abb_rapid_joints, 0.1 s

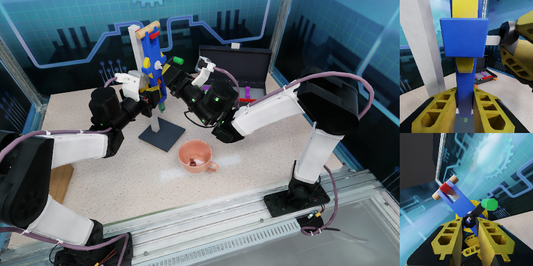R joints 52 93 45 70 23 36, 336 10 335, 84 42 34, 54 -52 -67, 22. L joints -26 83 37 47 20 -2, 364 62 259, 70 -72 1, -72 -70 1, 22. Camera -225 73 694, 64 -17 -75, -26 -96 0
T_ROB_R: MoveAbsJ [51.8,93.0,45.3,69.9,23.0,36.3], vmax, fine, tool0;
T_ROB_R: g_MoveTo 21.5;
T_ROB_L: MoveAbsJ [-26.1,83.2,37.1,47.4,19.7,-2.0], vmax, fine, tool0;
T_ROB_L: g_MoveTo 22.0;

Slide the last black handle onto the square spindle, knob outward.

T_ROB_R: MoveAbsJ [51.3,91.5,43.4,68.9,22.9,37.1], vmax, fine, tool0;
T_ROB_R: g_MoveTo 0.0;
T_ROB_L: MoveAbsJ [-25.7,83.0,37.5,46.2,20.1,-0.9], vmax, fine, tool0;
T_ROB_L: g_MoveTo 0.0;
